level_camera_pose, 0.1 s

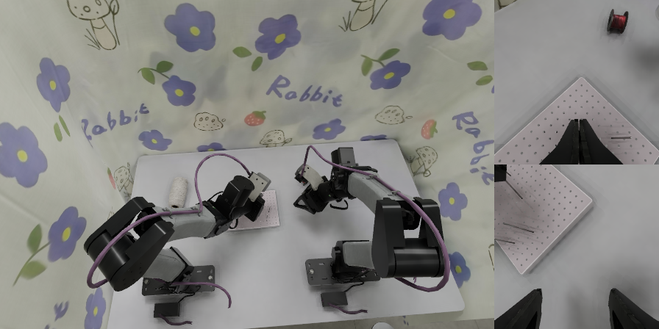R 159 825 370, -57 81 14, 60 29 74, 46. L 28 821 380, 52 65 55, 76 -5 -65, 0. Camera 898, -1 86 52, 100 1 0
R540706342443581514560529574046 L507705345552565555576495435000

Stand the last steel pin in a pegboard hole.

L511700348559551563573499432000
